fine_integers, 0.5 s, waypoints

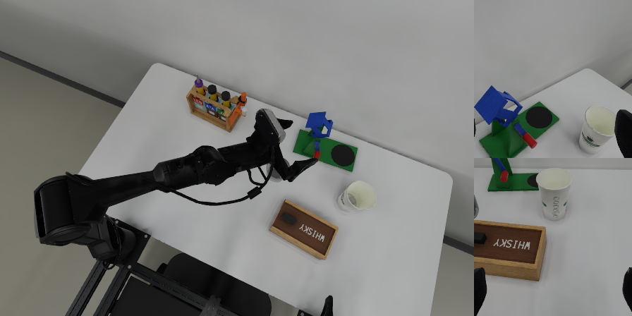R 104 -296 230, 84 4 -54, 5 -100 -1, 100. L 382 -47 323, 69 -66 -30, -66 -74 13, 100. Camera 109 -19 869, 31 14 -94, 42 -91 0
10354,-29629,22981,-27316,-542,-14856,9980,38166,-4733,32255,20784,-6764,14470,9980

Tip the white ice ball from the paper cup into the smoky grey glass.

10355,-29630,22982,-27317,-542,-14857,9980,37974,-19682,18784,20373,-7251,14926,9980
